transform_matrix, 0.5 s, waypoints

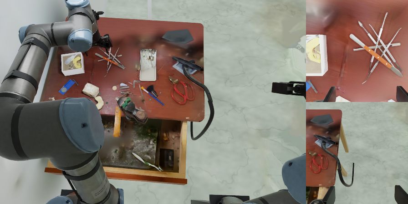R 368 -371 425, 49 0 -87, -1 -100 -1, 88. L 656 278 134, 0 0 -100, 19 -98 0, 88. Camera 74 8 1012, 37 1 -93, 3 -100 0
right matrix: 0.872 -0.008 0.490 0.368 -0.011 -1.000 0.003 -0.371 0.490 -0.008 -0.872 0.425; gripper: 0.088
left matrix: 0.981 0.194 0.004 0.656 0.194 -0.981 0.002 0.278 0.005 -0.001 -1.000 0.134; gripper: 0.088

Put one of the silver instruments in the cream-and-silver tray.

left matrix: 0.981 0.195 -0.001 0.660 0.195 -0.981 0.000 0.277 -0.001 0.000 -1.000 0.130
